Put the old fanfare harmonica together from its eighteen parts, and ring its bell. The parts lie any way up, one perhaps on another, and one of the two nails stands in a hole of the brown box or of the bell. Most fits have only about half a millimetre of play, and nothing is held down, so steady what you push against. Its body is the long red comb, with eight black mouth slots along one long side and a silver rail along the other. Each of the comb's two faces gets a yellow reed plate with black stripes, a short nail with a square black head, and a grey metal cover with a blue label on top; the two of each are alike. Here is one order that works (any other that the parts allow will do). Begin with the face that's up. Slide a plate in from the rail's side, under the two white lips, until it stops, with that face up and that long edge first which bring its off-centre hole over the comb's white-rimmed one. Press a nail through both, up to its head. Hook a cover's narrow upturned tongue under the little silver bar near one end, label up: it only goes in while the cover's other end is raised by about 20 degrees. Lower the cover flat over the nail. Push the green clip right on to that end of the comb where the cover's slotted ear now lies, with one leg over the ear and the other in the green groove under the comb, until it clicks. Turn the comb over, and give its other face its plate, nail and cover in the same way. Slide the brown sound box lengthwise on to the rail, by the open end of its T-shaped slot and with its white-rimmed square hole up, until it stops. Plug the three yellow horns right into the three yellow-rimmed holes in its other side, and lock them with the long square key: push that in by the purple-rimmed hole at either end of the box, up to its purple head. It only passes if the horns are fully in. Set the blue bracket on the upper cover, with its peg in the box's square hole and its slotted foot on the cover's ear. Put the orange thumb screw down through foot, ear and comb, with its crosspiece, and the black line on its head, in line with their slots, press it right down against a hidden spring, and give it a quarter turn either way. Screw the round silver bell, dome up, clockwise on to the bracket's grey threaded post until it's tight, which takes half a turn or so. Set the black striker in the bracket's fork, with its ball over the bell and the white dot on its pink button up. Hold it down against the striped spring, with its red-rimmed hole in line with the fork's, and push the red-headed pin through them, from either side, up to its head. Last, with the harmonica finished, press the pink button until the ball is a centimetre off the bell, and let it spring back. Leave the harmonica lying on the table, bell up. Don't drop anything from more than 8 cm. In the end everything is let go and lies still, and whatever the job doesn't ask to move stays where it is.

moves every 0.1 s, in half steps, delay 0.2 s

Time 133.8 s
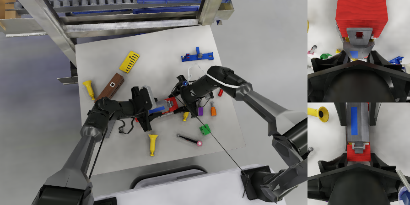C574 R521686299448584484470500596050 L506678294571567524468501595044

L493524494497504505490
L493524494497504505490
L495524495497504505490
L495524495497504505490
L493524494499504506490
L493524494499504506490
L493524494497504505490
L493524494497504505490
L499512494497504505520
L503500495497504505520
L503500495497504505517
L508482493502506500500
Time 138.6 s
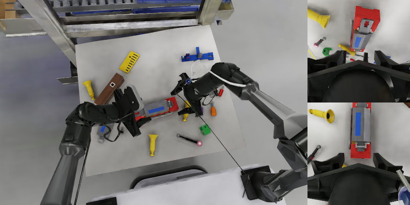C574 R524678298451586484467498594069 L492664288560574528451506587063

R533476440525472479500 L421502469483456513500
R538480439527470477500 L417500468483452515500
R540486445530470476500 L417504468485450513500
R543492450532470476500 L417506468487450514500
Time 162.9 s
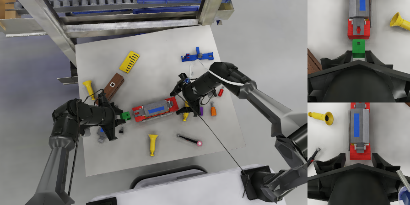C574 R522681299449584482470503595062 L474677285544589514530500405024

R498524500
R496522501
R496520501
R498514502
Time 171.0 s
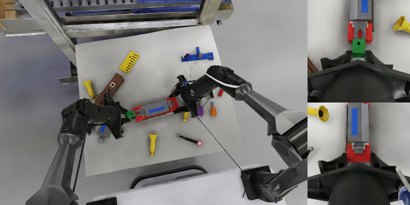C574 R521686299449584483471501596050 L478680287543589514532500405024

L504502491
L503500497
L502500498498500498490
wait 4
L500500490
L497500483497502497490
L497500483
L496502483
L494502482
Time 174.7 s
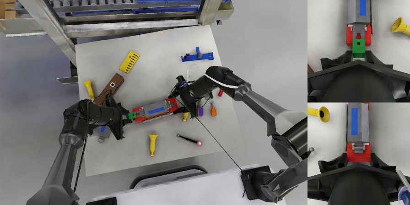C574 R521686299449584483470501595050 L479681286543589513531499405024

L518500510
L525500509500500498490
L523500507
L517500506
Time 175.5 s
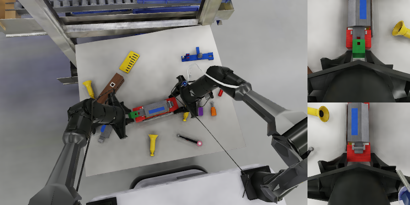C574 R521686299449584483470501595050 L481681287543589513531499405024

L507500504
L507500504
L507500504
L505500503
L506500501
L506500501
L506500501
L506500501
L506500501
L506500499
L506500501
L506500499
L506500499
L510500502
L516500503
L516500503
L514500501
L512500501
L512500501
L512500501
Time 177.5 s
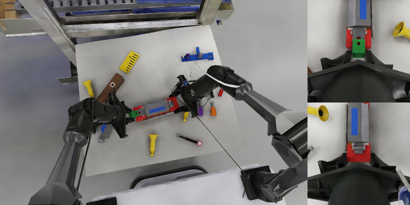C574 R522686299449584483470501595050 L482681287543589513531500405024

L512500501
L512500501
L512500501
L512500501
L512500501
L512500501
L512500501
L512500501
L507500497500500498514
L501500496500500498509
L499500496500500498507
L493498496
L493498496
L493498496
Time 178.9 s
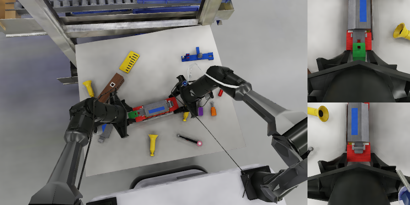C574 R521686299449584483470501595050 L482681287543589514530500405033

L493498496
L493498496
L495498497
L495498497
L495498497
L495498497
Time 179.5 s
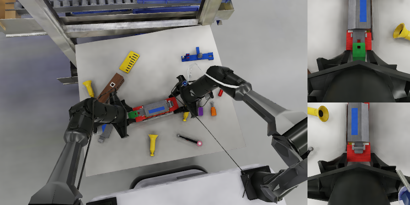C574 R521686299449584483470501595050 L482681287544589514531500405032

L496498499
L496498499
hold
hold
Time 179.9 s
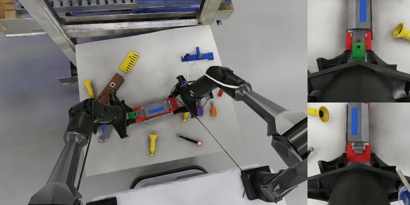C574 R521686299449584483470501595050 L482681287544589514531500405032

R503498503
R503498503
R502500502
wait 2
L498490500500500500530
L496482499500500500530
R507470508502502500490 L492472498500500500517
R509440514504502501490 L490464500
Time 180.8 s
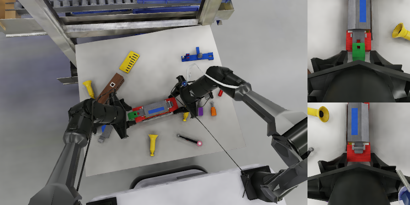C574 R521686299449584483470501595050 L482680287544589514531500405060

R510434512 L487468501
R522422533518502504490 L476474505504502509500
R534416550532504505490 L465480511511504515500
R540416560538506506490 L460480516515506517500
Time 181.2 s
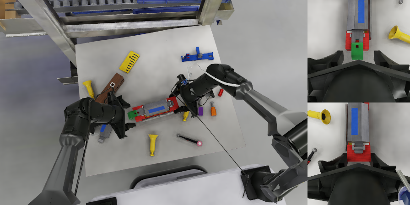C574 R522682299450585483471503596050 L481675286544589514530500405061

R545416567544504503490 L450486524519510525500
R550420572551504501490 L442492535526512530500
R540434562545502501490 L450496532523510527500
R543436566549502498490 L447496538526512530500
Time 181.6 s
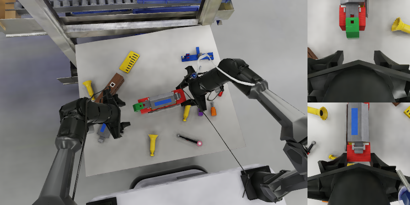C574 R529673306450587496472488595050 L476674288536592518525510404061

R547436567554500497490 L440496540529514535500
R554432573561500493490 L433492545532518540500
R559426578565498491490 L431492547534520542500
R557424578566498489490 L433490547534520542500
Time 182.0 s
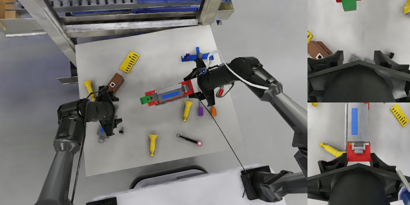C574 R535668313453587512470471591050 L468673292523593528515525404061

R557420578566496488490 L434488549534522544500
R554418575566496488490 L436482550534524544500
R552414572568494486490 L438478550533526546500
R550412570571494484490 L442472551535526546500
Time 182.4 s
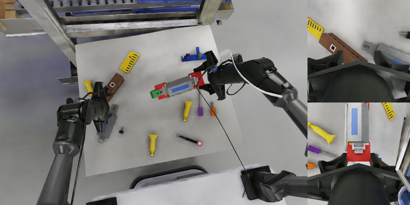C574 R543662319458585531464453581050 L460673297510592539497539408061

R549408568571494482490 L446468552535528546500
R547402565571492482490 L449462555535530546500
R545398565571490482490 L456458554535530546500
R542394562574490481490 L460454555535532546500
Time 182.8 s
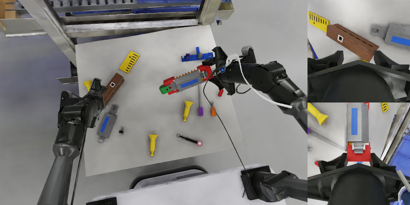C574 R550656324463580547454440566050 L454671302499587549477548415061

R538390559574488479490 L464450554537532547500
R533388554574488479490 L470448555537536547500
R530384549574486479490 L476444554537536547500
R525380546574484479490 L482442554535538546500
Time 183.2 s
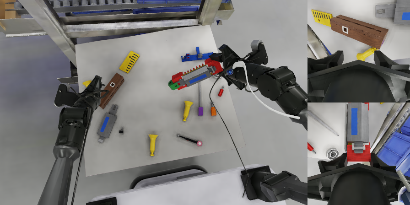C574 R555650327467572561442434548050 L450668307491580560455550426061

R522376541576484477490 L489438553537538547500
R516374538576482477490 L495436550537538547500
R511372533576482477490 L500434549537540545500
R505372526576478477490 L510432547536542544500
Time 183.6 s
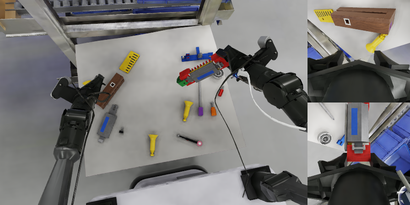C574 R559644329470562572431434528050 L447664311487571570435547441061

R500370520576478477490 L517432545536544544500
R493370515576476477490 L522432541536544544500
R488368510576474477490 L528432541536544544500
R483382511565478485490 L523440534530534533500
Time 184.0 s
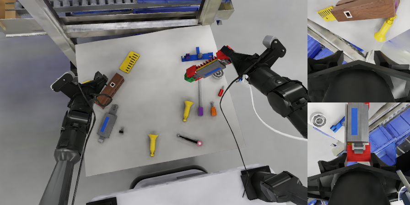C574 R561637329470551581420440508050 L448660315489562578417538458061

R483394513553484493490 L519448527526524520500
R483404515543488501490 L516454522522518513500
R485408513540490502490 L516456520521514509500
R485410513540490502490 L514456521519514508500
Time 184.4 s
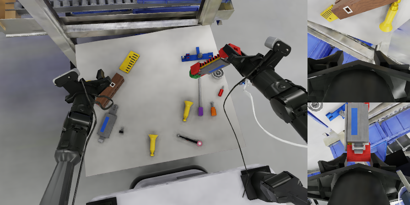C574 R561634329468544584416446497050 L449658317491557582410531469061

R485410513540490504490 L514458519519512508500
R485416513536492506490 L513462517517510506500
R485430511529494506490 L509468514514508503500
R488446510521496507490 L506478511510504500500
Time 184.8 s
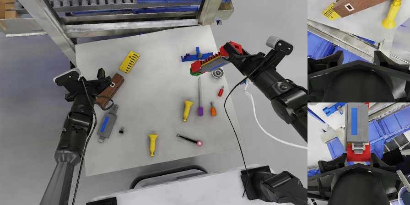C574 R561630330466538586416447490050 L450656318493553585408529474061

R491462506515496507490 L503488507
R493476505509498506490 L499492504
R495486503505498505490 L498496502
R498494502
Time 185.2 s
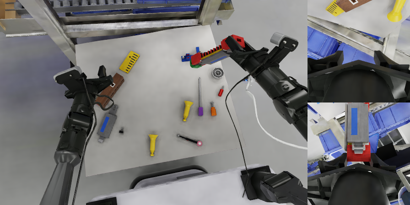C574 R559624331464530588417447484050 L451654319494550587407530477061

hold
hold
R497490493512494490490 L511492504506510511500
R493478484524490483490 L521484509510522522500
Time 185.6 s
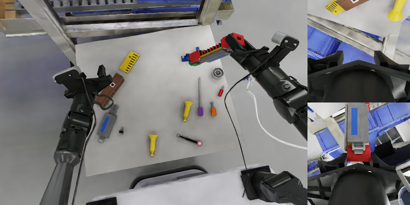C574 R559623331463529589418446483050 L451653319494549587408530477061

R487470475532484476490 L531480509514530530500
R484472470534482473490 L536482506515534534500
R477476464535480471490 L541488501515536534500
R473482462535478471490 L544494497513536534500
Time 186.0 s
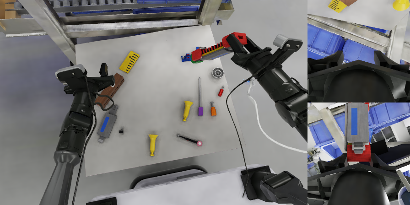C574 R558617329460519590415457471050 L454649321500542591402520491061

R468486458535478471490 L544498493513534534500
R466488456535476471490 L547498490512534531500
R463492451533476470490 L550502486512534531500
R462496449533476472490 L552504485512536529500
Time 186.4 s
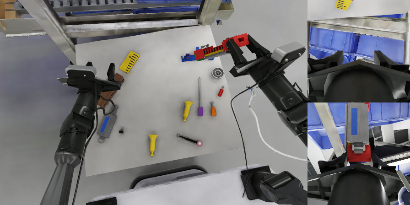C574 R555613323452507587414478454050 L461646322512534593401501513061

R460502447531476472490 L555506481512536529500
R461508445530476474490 L556508477513536527500
R459514442530476474490 L555512473513536527500
R460520440528476473490 L557514471511536525500
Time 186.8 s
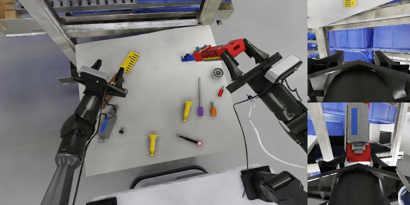C574 R549609314440498580420501440050 L470645320527529592407482533061

R460526438528474473490 L556518467511536525500
R460530436526474475490 L555520465510536522500
R459536432526474475490 L555522461510536521500
R461540432523474476490 L554524458510536521500
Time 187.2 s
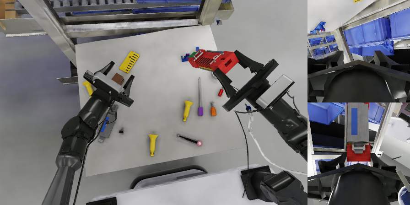C574 R543609303427492568432525431050 L480645315544527586422464551061

R464544431523474478490 L552524456508536518500
R466550431521474478490 L550526456509534516500
R478544459512484484490 L533522468504522509500
R482546461509486486490 L529524467503520507500
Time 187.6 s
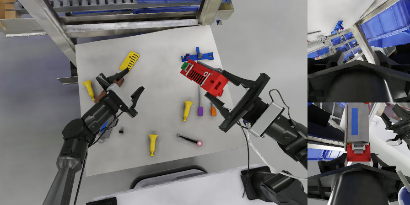C574 R536612289415490552450545426050 L489647307560528575442450564061

R481552457507484485490 L530526464503522507500
R484550468505488487490 L525526469501518506500
R484554462504486489490 L526526465501520506500
R484558458504484489490 L526526463501520504500
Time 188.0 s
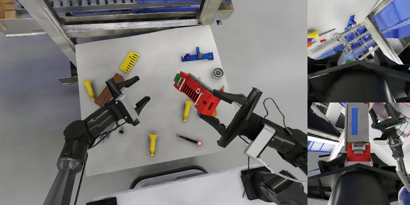C574 R533616278408491538464557426050 L495649301570529565458442570061

R486556462503488488490 L526526465502518502500
R486560460501486488490 L524528462502520502500
R488564459499486487490 L523528460500520502500
R490566461499486487490 L523528460500520502500
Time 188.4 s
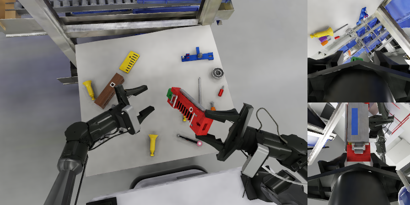C574 R530621266403494523479566428050 L499651294578531555474437573061

R489568463495488487490 L521528458498520502500
R492566472492490488490 L519526461498518502500
R494562482488494489490 L518524465496516499500
R493554492488500491490 L514522472497510497500
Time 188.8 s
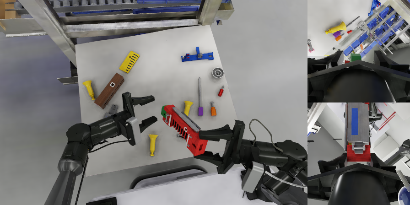C574 R529628255400499508494570429050 L503653285585533542490433574061

R494542511487506493490 L513522478495508495500
R495532523487512495490 L510520482493504494500
R495526532487514495490 L509518486493502494500
R495526534485514495490 L508518490491500494500
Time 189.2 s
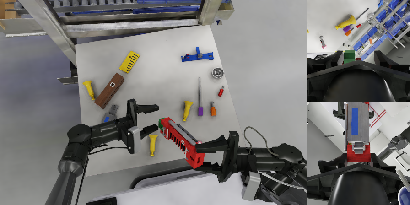C574 R528631249400501501500571430050 L505655280588535533501431572061

R496526536484516497490 L506516493491500494500
R496524536484516497490 L506516493491498492500
R497522534486514497490 L508516493491498492500
R496518530489512496490 L507516497491496492500
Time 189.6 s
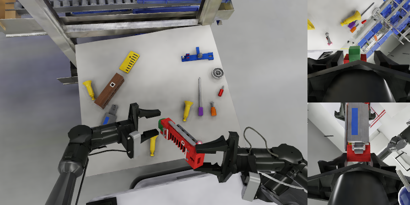C574 R528632250400501502499570429050 L506656276589536527506431572061

R496512518494508499490 L506514501491494492500
R498504508 L505512505490492492500
L505510505490492490500
R501498496 L505508507490492490500
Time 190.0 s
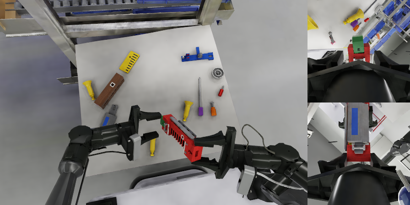C574 R528635254400503509496567425050 L506657275589537525509430571061

R501498496 L505508507490492490500
R499498496 L504506509490492490500
R499498496 L504502509493492492500
R499498496 L503502507495494495500
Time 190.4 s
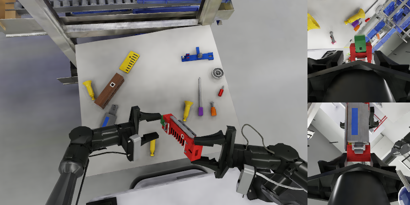C574 R528635254400503509496567425050 L506657275590536526506431573061

R501498496 L501502504
R501498496 L501502504
R499498496
R499498496
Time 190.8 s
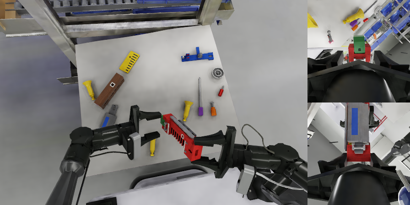C574 R528635254400503509496567426050 L507657275590534527503433574061

hold
hold
hold
hold
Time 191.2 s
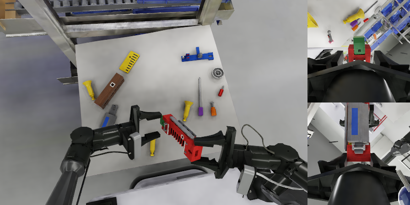C574 R528635254400503508496567426050 L507658275590534527503433574061

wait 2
L506502509
L513502517504500501500
L521504519
L524502520
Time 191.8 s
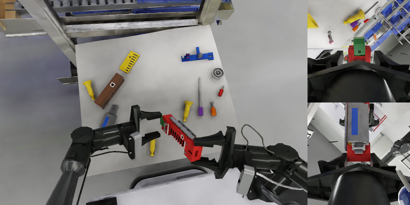C574 R528635254400503508496567426050 L508659276590535527503434575061

L525502516
L528502514
L526502514
L524500513
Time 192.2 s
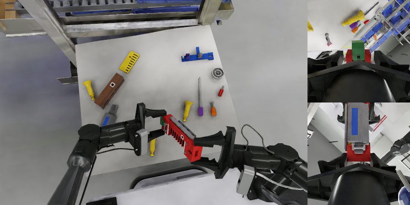C574 R528635254400503508496567426050 L512660278590535527503434575061

L518498512506500499500
L515498507
L515498505504502499500
L516500501
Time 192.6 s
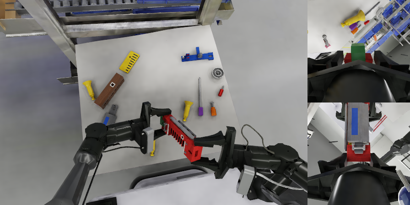C574 R528635254400503508496567426050 L515662279590535528503434575061

L516500501502502500500
L510496500
L506494501
L502490502
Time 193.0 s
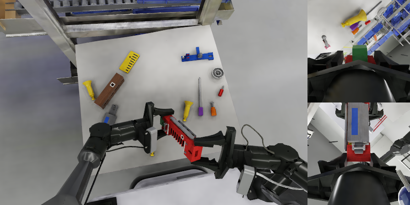C574 R528635254400503508496567426050 L518663279590535527503435576061

L502490500
L502490500
L502490500
L500490502
L500492500
L500494500
L500496498
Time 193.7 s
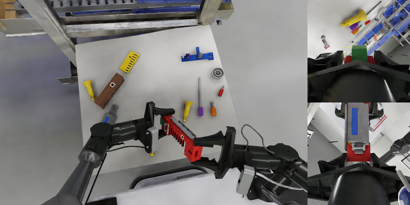C574 R528635254400503508496567426050 L518663280590535527503434575061

L500496498
L500496498
L500496498
hold
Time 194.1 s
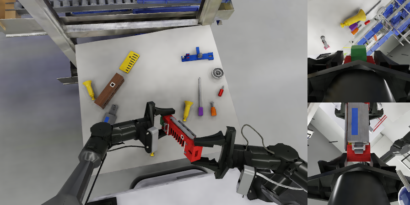C574 R528635254400503508496567426050 L518663280590535527503433575061

L500498498500500498460
L500498498500500498460
L500498498500500500460
L500498498500500500460
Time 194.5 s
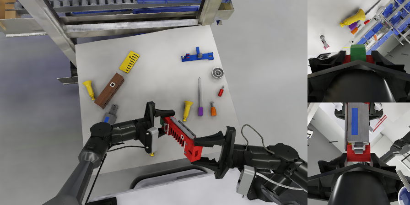C574 R528635254400503508496567426050 L518663280590535527503433574050

L500498498498500500460
hold
R500500500498500500514
R500500500498500500509
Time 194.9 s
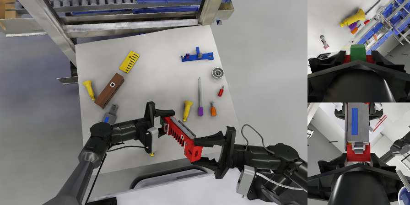C574 R528635254400503508496567426050 L518662280590535528503433574050

R500502502500500500507
R502510502
R502512502
R502512502
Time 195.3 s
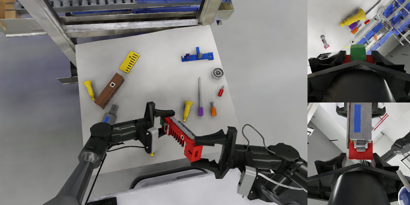C574 R528633253400501507496568427058 L518663280590535527504433575050

R502512502
R502512502
R502512502
R500510502
R500506500
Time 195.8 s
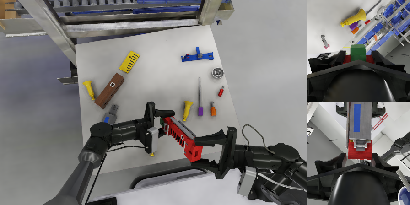C574 R528633253400501507496568427058 L518663279590535527503434575050

R500504500
R500504502
hold
hold
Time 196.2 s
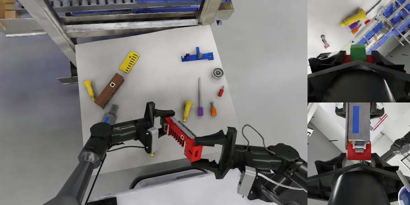C574 R528634253400502507496567426058 L518663279590535527503434575050

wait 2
R504500499 L493498531508488502490
R508500500 L485494562513476507490
R507500497 L486494558513476507490
R509496496 L479490571515470507490
R510494490 L471488586515464507490
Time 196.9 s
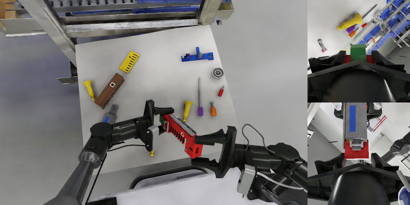C574 R529635255400503509495567426058 L517663284587536534501430572050

R509492488 L471486578511466506490
R508492481502494500500 L461484586509460506490
R509492475504492501500 L451484596505452505490
R509494477504492501500 L456484583503460503490
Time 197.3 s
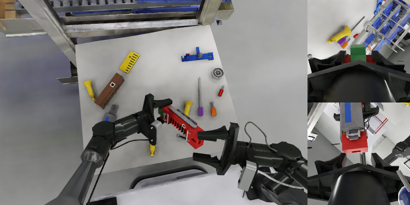C574 R530635257401504511494566425058 L515662292580538546498424565050

R511492488 L456486574507462508490
R511492494 L452488574507462514490
R509492496 L461488557508472512490
R509492496 L455488556505468513490
